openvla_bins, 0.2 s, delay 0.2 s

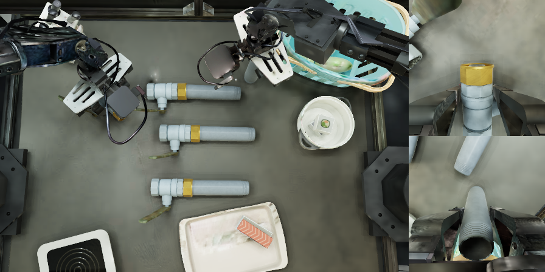R 112 -153 683, -2 15 99, -48 -87 12, 33. L -206 -71 732, 8 41 91, -66 70 -26, 38. Camera 734, 2 -15 -99

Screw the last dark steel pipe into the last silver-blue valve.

127 129 110 131 104 116 0 130 124 103 131 134 114 0
